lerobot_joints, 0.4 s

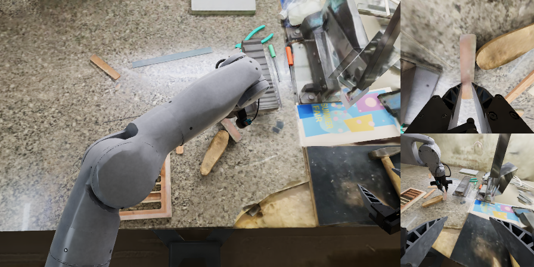R joints 0 53 22 -125 74 43 52, 248 -401 234, 76 28 -58, 36 -93 1, 82. L joints -16 -107 35 -43 -32 -4 -77, 488 -110 31, 11 8 -99, -54 84 0, 17. Camera 159 -37 787, 34 -1 -94, -3 -100 0
{"right_j1.pos": -0.5, "right_j2.pos": 53.0, "right_j3.pos": 21.6, "right_j4.pos": -125.3, "right_j5.pos": 74.2, "right_j6.pos": 42.7, "right_j7.pos": 52.1, "right_grip.pos": 99, "left_j1.pos": -16.3, "left_j2.pos": -107.4, "left_j3.pos": 34.6, "left_j4.pos": -43.5, "left_j5.pos": -31.5, "left_j6.pos": -4.2, "left_j7.pos": -76.5, "left_grip.pos": 21}

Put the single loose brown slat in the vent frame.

{"right_j1.pos": -0.5, "right_j2.pos": 53.0, "right_j3.pos": 21.6, "right_j4.pos": -125.3, "right_j5.pos": 74.2, "right_j6.pos": 42.7, "right_j7.pos": 52.1, "right_grip.pos": 99, "left_j1.pos": -23.4, "left_j2.pos": -102.7, "left_j3.pos": 31.8, "left_j4.pos": -50.4, "left_j5.pos": -33.4, "left_j6.pos": -3.1, "left_j7.pos": -79.0, "left_grip.pos": 11}
